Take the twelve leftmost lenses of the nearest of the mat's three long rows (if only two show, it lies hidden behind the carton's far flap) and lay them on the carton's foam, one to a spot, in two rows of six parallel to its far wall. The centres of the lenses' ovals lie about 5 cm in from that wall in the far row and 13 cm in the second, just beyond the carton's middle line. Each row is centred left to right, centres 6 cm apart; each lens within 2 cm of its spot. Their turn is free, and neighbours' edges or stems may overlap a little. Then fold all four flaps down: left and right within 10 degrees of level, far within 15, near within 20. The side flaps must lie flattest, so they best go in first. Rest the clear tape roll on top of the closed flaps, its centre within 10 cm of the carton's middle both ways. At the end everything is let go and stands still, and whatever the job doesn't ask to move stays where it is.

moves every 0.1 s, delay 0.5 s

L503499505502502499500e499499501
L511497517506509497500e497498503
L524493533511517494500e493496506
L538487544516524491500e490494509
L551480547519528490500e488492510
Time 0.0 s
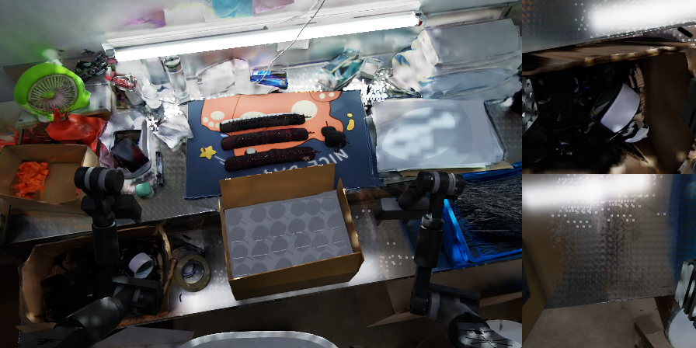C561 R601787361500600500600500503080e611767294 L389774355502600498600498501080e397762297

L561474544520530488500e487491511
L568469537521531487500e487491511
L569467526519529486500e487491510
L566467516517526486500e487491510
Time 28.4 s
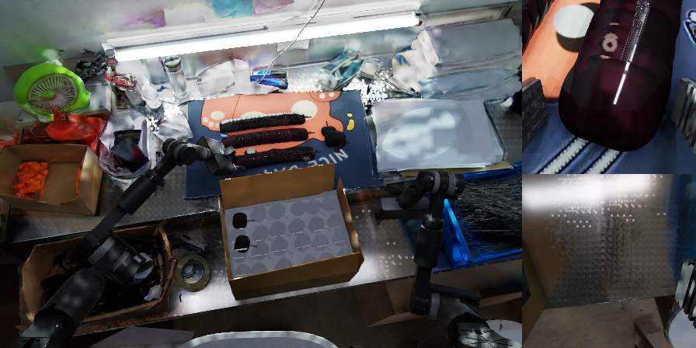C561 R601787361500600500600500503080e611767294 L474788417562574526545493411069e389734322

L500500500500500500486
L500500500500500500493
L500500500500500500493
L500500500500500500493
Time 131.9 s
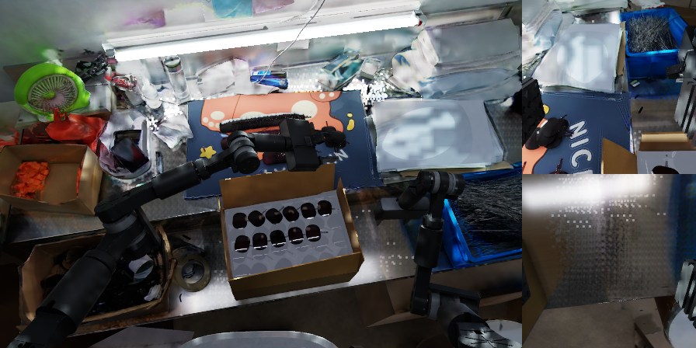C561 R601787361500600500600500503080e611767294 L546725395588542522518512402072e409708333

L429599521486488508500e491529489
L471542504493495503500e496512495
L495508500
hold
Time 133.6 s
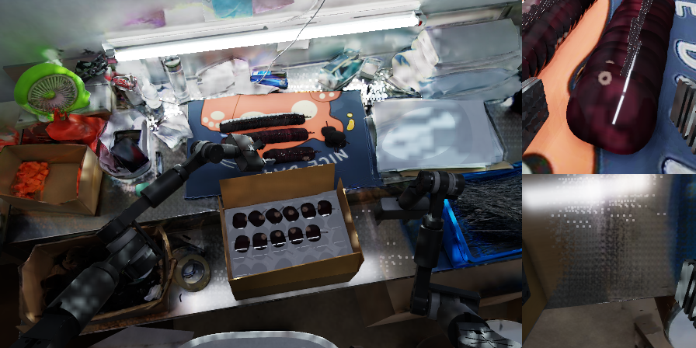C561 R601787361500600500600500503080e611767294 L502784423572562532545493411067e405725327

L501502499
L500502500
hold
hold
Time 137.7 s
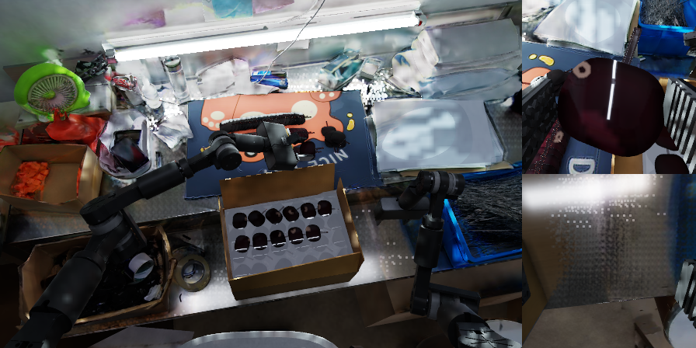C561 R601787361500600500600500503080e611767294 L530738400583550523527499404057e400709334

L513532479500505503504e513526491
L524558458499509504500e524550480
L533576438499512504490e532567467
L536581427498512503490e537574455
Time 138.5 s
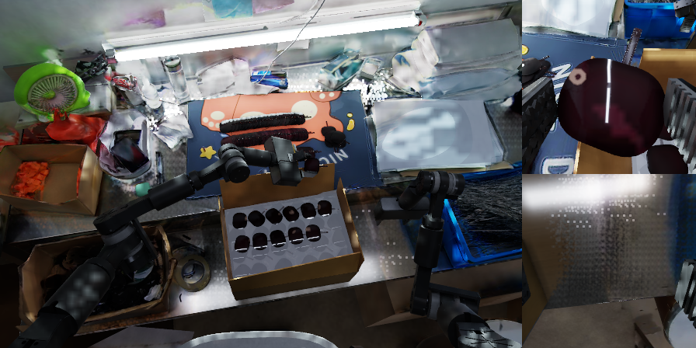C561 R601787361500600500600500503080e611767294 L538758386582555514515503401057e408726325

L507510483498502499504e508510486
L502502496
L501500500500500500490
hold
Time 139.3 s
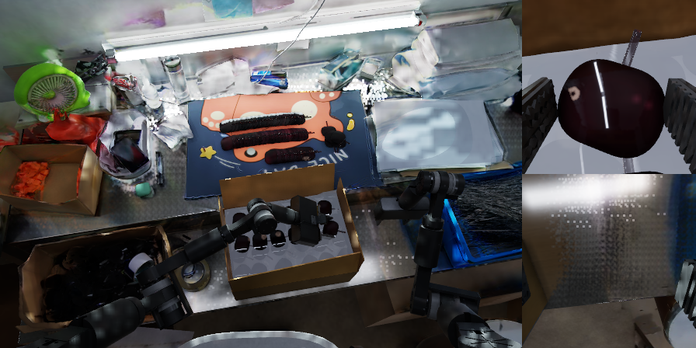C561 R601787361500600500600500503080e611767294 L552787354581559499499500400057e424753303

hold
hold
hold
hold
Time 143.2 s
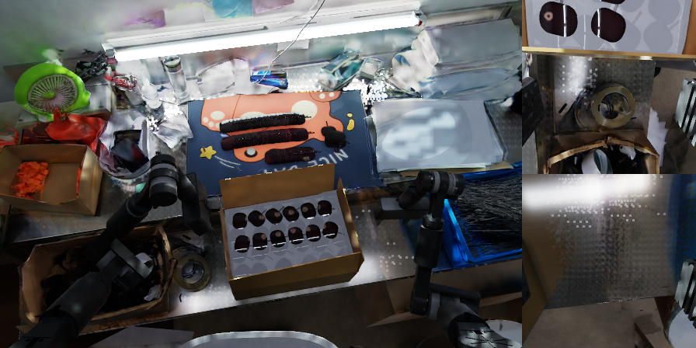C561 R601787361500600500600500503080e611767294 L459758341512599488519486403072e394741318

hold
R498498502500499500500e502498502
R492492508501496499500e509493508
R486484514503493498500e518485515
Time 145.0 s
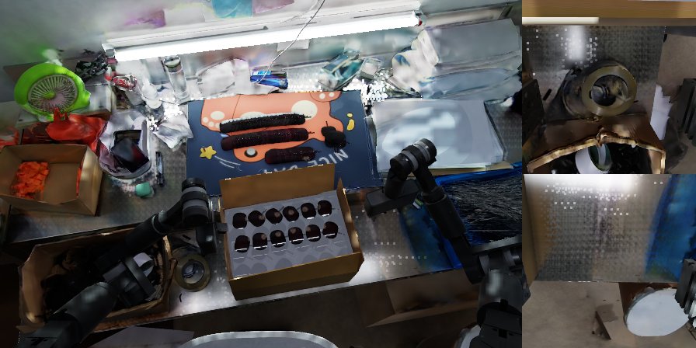C561 R595773362516599496595485528080e640738312 L458767336502599486516486402072e397747314

R498499502e501497502
R492497505502499501500e503489505
R484493508504497502500e508479509
R480490508505496503500e512469512
R479489506505497503500e515461513
R480490502504499503500e517454512
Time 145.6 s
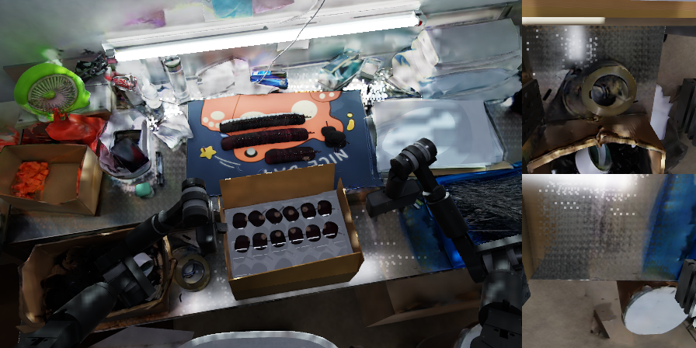C561 R595772362517599496595485528080e641735313 L458767336502599486516486402072e397747314

R483491498503501504500e518450510
R490492494501503504500e519449506
R496493491499506504500e518451502
R501494490499508503500e517455499
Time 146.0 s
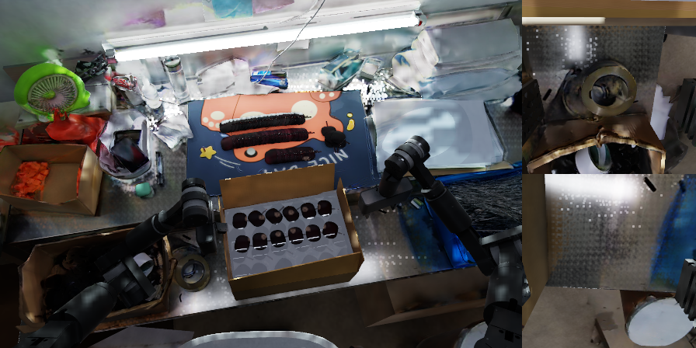C561 R585770364511599503594489531080e645724317 L458767336502599486516486402072e397747314

R504496490499508503500e515461497
R505497492499507502500e511470496
R505498496499505501500e506482498
R503498499e502492499
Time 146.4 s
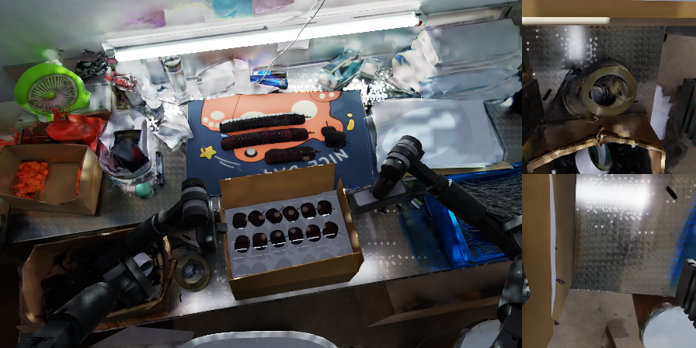C561 R578768361503600503596496526080e652706320 L458767336502599486516486402072e397747314

hold
hold
hold
hold
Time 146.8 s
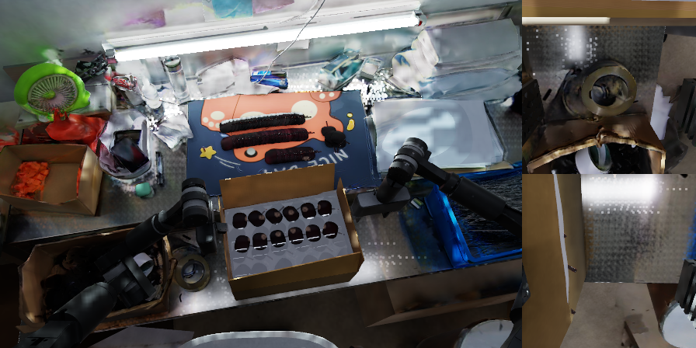C561 R579767357500600501599500517080e656694319 L458767336502599486516486402072e397747314

R494503500500500500492 L505501501
R489505499500500500492 L511503502
R486505498 L513503502
R486506498 L513503501
R486506498 L512503501
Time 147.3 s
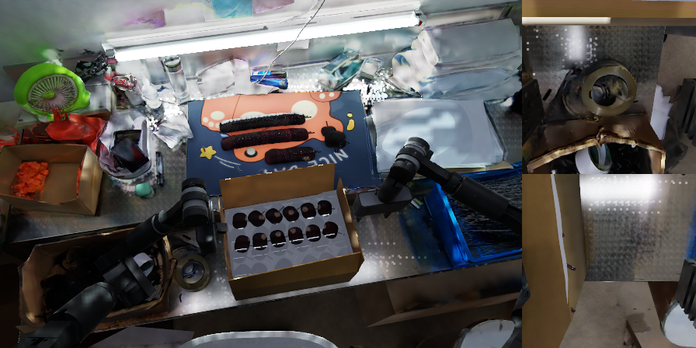C561 R580766357500600501599500516080e656692319 L458767336502599486516486402072e398747314

R487506498 L512503501
R487507498 L513504502
R487507498 L513504502
R486507498 L513503501
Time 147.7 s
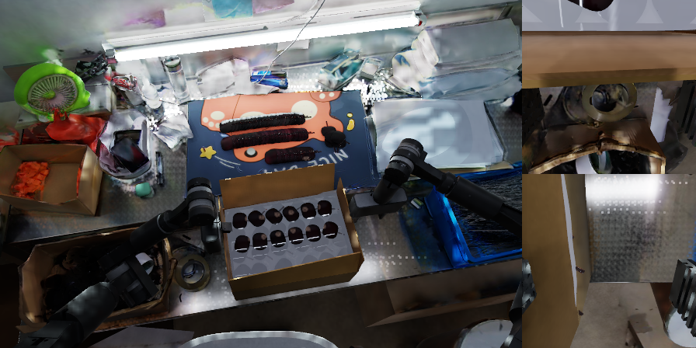C561 R576768357499600501599500516074e654694321 L463769337502599486517486402072e400747314

R487507498 L512503501
R488508498 L512505501
R489510498 L511506501
R489510498 L511507501
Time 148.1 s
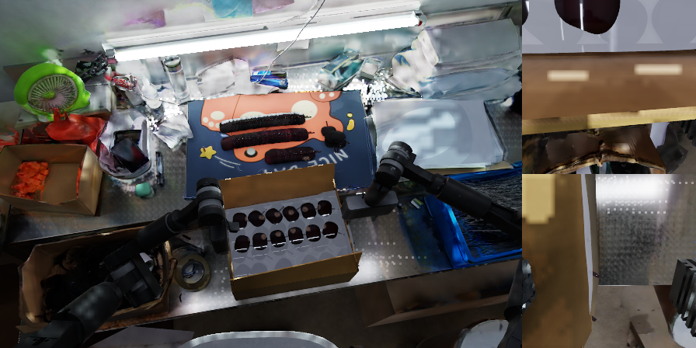C561 R570771356499600501599500516074e650696323 L468770338502599486517486402072e404746315

R489510497 L511507501
R489510498 L511507501
R489511498 L510507501
R490511498 L510508501
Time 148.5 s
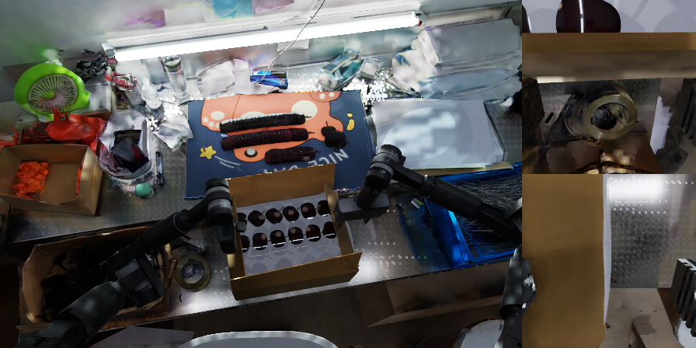C561 R566774355499600501599500516074e646698325 L473772339502599486517486402072e407745315

R490511498 L510509501
R490511498 L510509501
R490511498 L509508501
R493509498 L509508501
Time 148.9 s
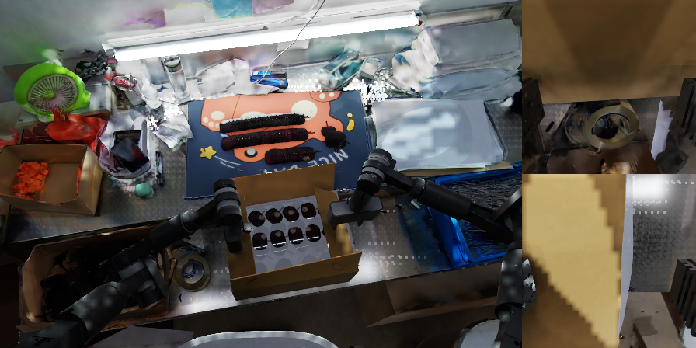C561 R561778355499600501599500516074e643701327 L477775340502599486517486402072e409745314

R495507498 L509509500
R496506499 L509509500e510503495
R496505499 L508508500e509503495
R497504499 L508507499
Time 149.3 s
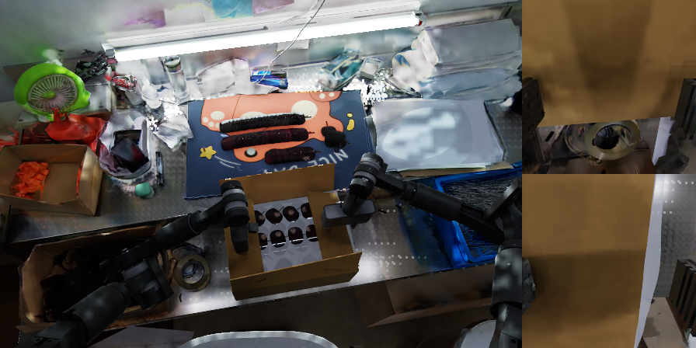C561 R558783354499600501599500516074e640703328 L481779341502599486517486402072e412745314

R498503499 L505505500
R498504500 L503504500
R498506500 L503505500
R498507499 L503506500
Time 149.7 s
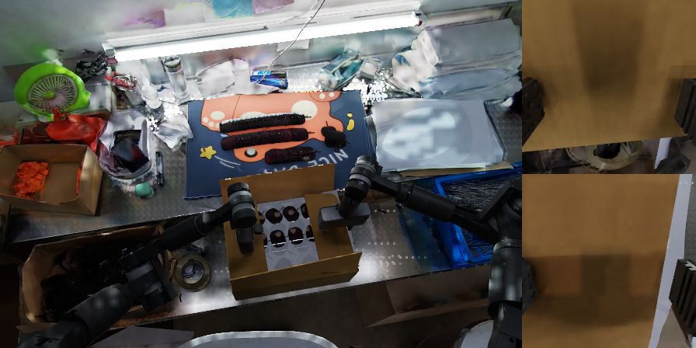C561 R556785354499600501599500516074e638705328 L484783341502599486516486402072e414746313

R498506499 L502505500
R498504499 L501504500
R499502500 L502504500
L502504500
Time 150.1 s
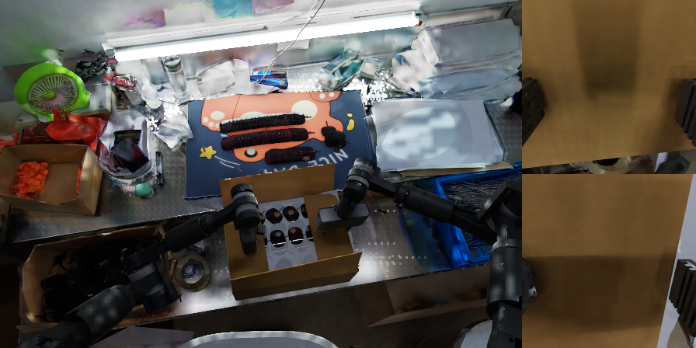C561 R555787354499600501599500516074e637706328 L486785341502599486517486402072e416746312

L502503500
R500494500 L501496500e506501497
R500488500 L500489500e506499499
R500487501 L502488499
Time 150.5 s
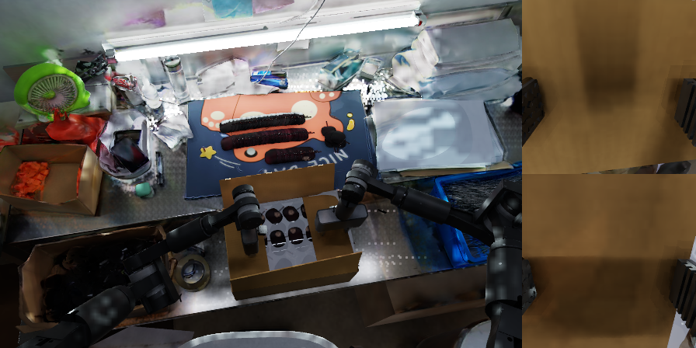C561 R554789353499600500599500516074e637707328 L487787341502599486517486402072e416747312

R500493501 L501493500
L501497500
L500499500
hold
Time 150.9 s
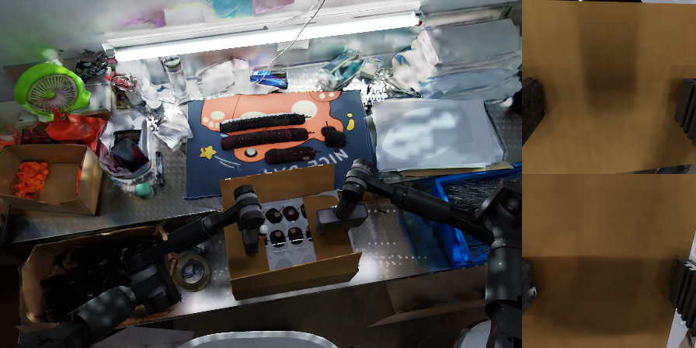C561 R554787353500600500599500516074e637707328 L487786341502599486516486402072e417747312

hold
hold
L500496506501501500500e498495505
L500485522505504498500e492481517
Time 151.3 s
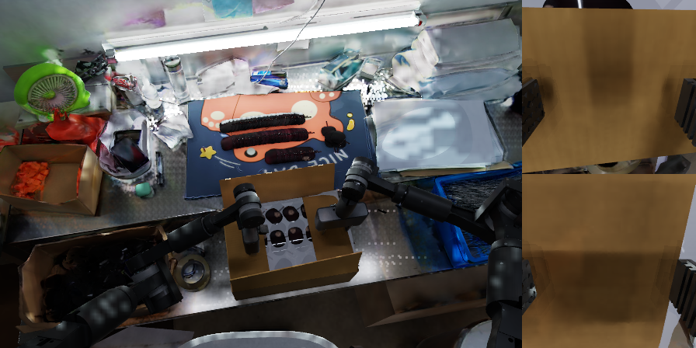C561 R554785353499600500599500516074e637705329 L487784341502599486516486402072e417744313

L499470543510508497500e483462532
L495454559513510496500e476444542
L492439569516510496500e472429544
L489428571518510496500e470419540
L488423567517509497500e470416532
L487426558516507498500e474422522
L488437543513505498500e478437513
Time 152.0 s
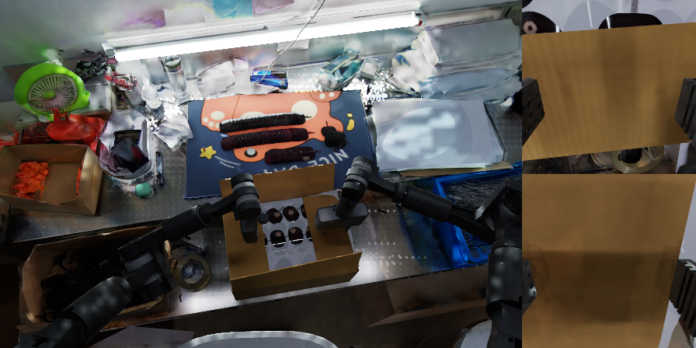C561 R554785353499600500599500516074e637705329 L488773355507600496505496400072e412731322

L491458526508503499500e485460506
L494482512504501500500e494484502
L498496503
hold
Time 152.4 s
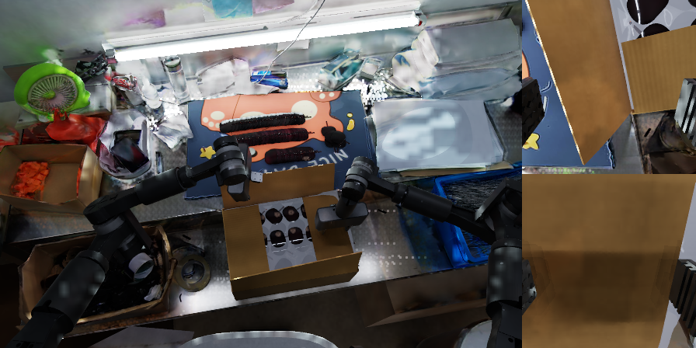C561 R554785353499600500599500516074e637705329 L484744381513598518491519402072e401704334

hold
hold
L500503503498499499500e501502500
L501511512495497496500e504508499
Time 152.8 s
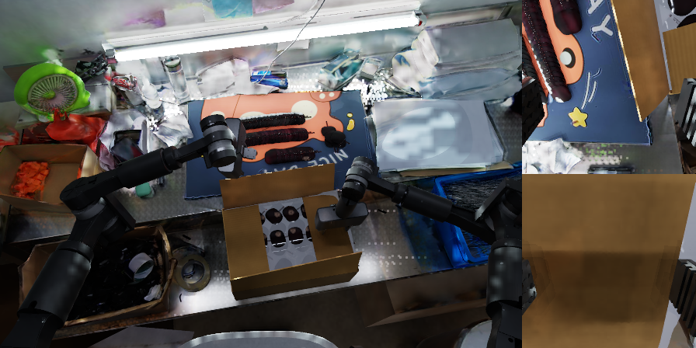C561 R554785353499600500599500516074e637705329 L481734387514596524489526404072e397691337

L502523523491494493500e507515498
L501536529487492490500e511520497
L498548530484491489500e513524495
L495557525483490488500e514526494
L494562517483489488500e513526493
L493562508485490490500e512523493
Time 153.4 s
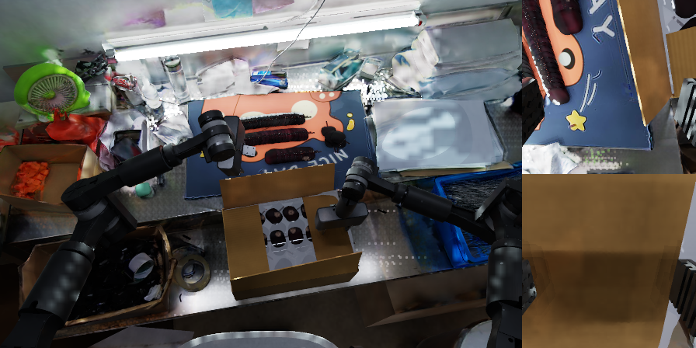C561 R554785353499600500599500516074e637705329 L481740394521596517496518402072e399696336

L495552501488492493500e510518494
L497533498492495496500e507511496
L500513498497498498500e503505498
L501502500
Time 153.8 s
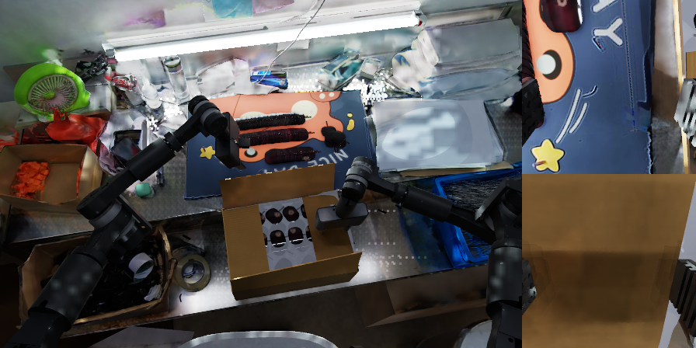C561 R554785353499600500599500516074e637705329 L479760404535594501509498400072e403703335

hold
hold
hold
hold
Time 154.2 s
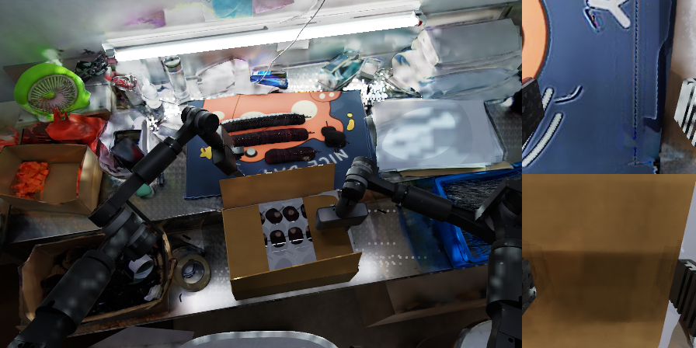C561 R554785353499600500599500516074e637705329 L477775404542591494516486402072e406708333

R492489493500499501500e497493503
R475462476499497503500e493474510
R463434453498494504500e487450515
R468421433497492502500e483434515
R486427425497491498500e483429510
R502443432498492495500e485436505
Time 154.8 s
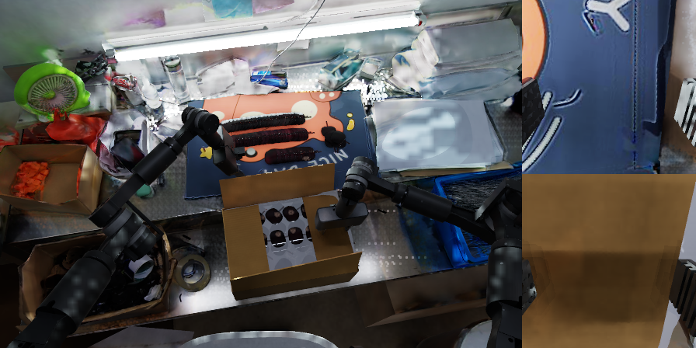C561 R553784352499600500599501516074e635701330 L478775404542591494516486402072e406709333

R508466456499495495500e489457501
R504487484500498497500e495481500
R501497498
hold
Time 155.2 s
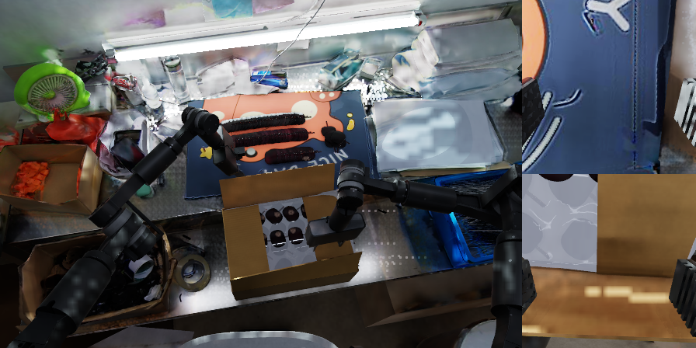C561 R542755325496600493597505524074e631684334 L478775404542591494516486402072e406709333

hold
hold
R498511498496502500500e498503501
R494536496488506498500e491511505
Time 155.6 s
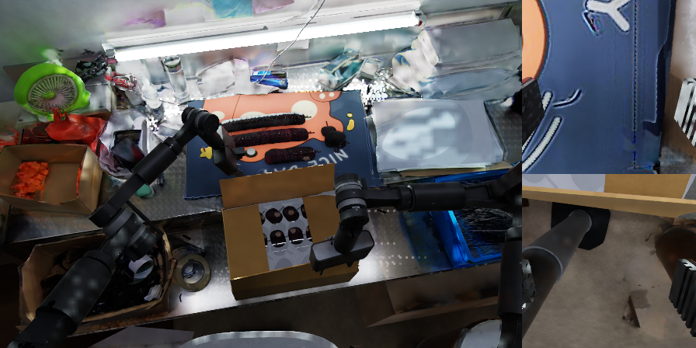C561 R545747313502600492596501528074e627671334 L478775404542591494516486402072e406709333

R494555496484510496500e485516507
R497548498488509496500e486514506
R501523499495504498500e493507503
R500505499
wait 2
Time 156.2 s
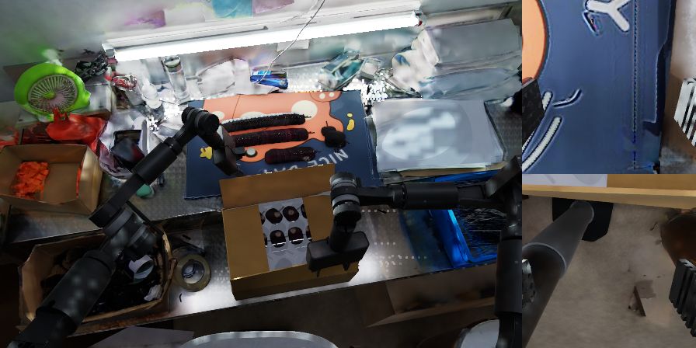C561 R543759312503597478598502519074e626673335 L478775404542591494516486402072e406709333

hold
R500503505 L501499494
R499506511 L501498488
R498507513 L500499486
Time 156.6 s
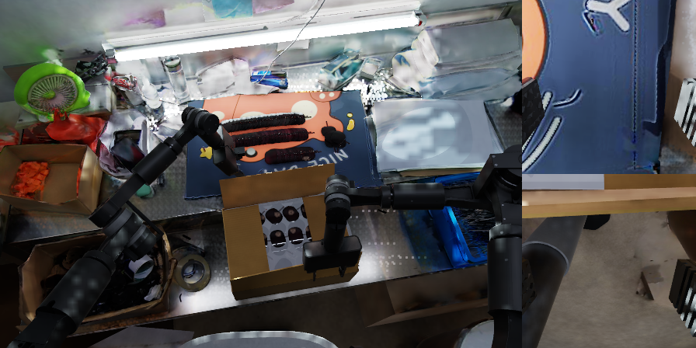C561 R543765312504596473599500516073e623676336 L478775404542591494516486402072e405710333

R498507512 L500499486
R498506511 L501499487
R499507511 L501499487
R499508511 L501498486
R498508511 L501498486
R498508511 L501499486
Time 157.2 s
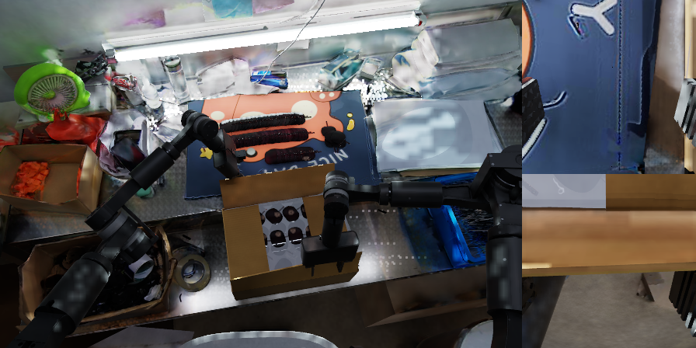C561 R542767317503596473599501516073e623677337 L479773399543590494516486402072e401714332

R498508511 L501499487
R499509510 L501500486
R499510510 L501501486
R498511510 L501502486e498516493
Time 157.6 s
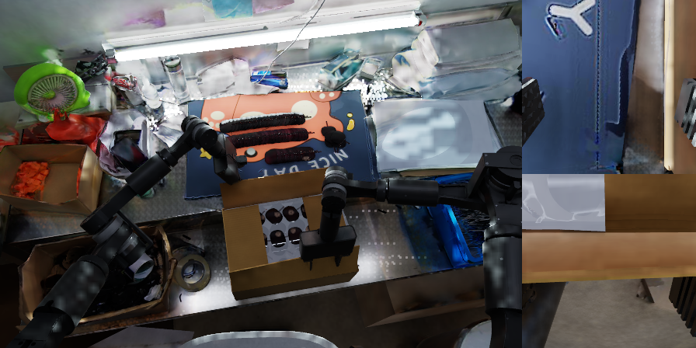C561 R541770322503596473599501516073e622679337 L480772393543590494516486402072e397718331

R498510510 L501503486e499517492
R499509509 L503503485
R499509508 L502504486
R499509508 L501505487
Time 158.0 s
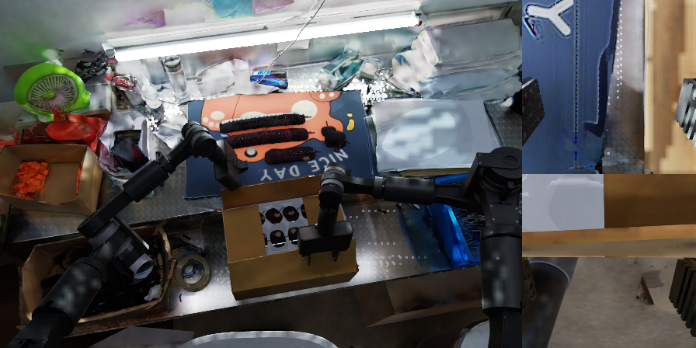C561 R541774326503596473599501516073e620681337 L481772388543590494516486402072e394722329

R498508508 L501506486
R498508508 L501507486e500516492
R499508507 L501507487e502516491
R499505504 L503507487
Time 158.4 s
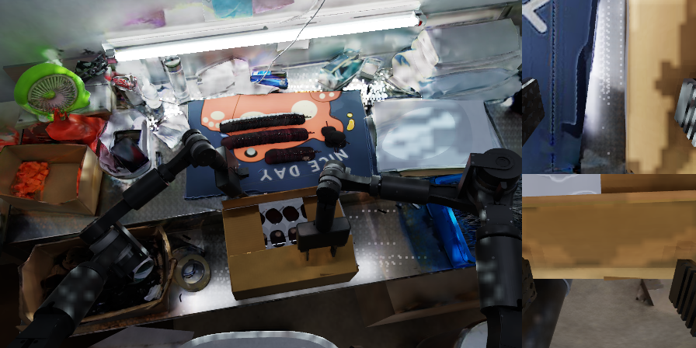C561 R540778330504596473599501516073e619684338 L482772382543590494516486402072e393727327

R500503502 L503508487
R500503502 L502509487
R500503501 L501509488
R500503501 L501509489e503516490
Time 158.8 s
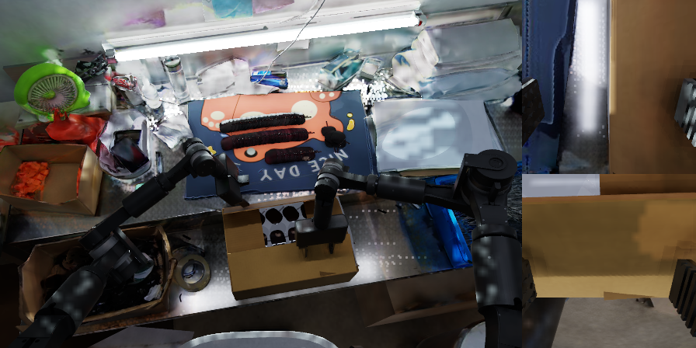C561 R539781334504596473599501516073e617686338 L482775377542591494516486402072e392732324

R499503501 L501509489e505517489
R499503501 L503508488
R500503501 L502508489
R500502502 L501507491
